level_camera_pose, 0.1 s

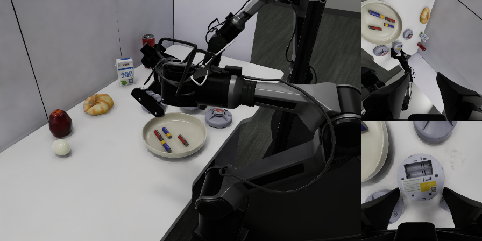R 64 614 946, -26 97 -4, -18 0 98, 99. L -36 324 632, -15 33 93, -72 -68 13, 61. Camera 651, 0 60 80, 100 1 0
R516654487474597496482500598099 L491581408485533593428432513061

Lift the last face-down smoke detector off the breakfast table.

R512654486474596495482500598100
